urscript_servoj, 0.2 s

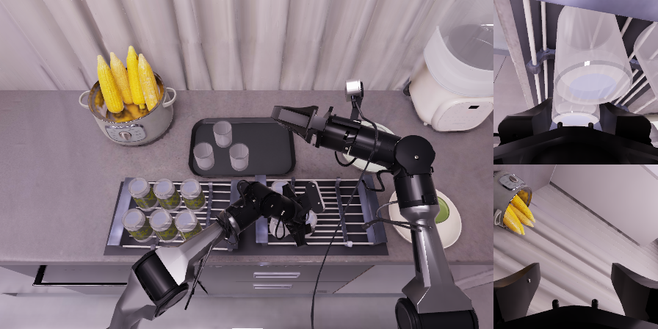R joints 4 92 -102 82 64 -16, 373 -74 419, 41 91 -2, -50 24 83, 82. L joints -50 125 -112 -22 54 39, 305 -164 74, 10 -57 -82, 99 16 1, 54. Camera 10 -11 859, 51 1 -86, -1 -100 -1
servoj([0.0617, 1.6123, -1.7878, 1.4398, 1.1096, -0.2824]) # right
rq_move(12) # right
servoj([-0.8652, 2.1824, -1.9613, -0.3881, 0.9508, 0.6857]) # left
rq_move(93) # left

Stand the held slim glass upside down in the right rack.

rq_move(7) # right
servoj([-0.8651, 2.1780, -1.9584, -0.3874, 0.9521, 0.6852]) # left
rq_move(46) # left
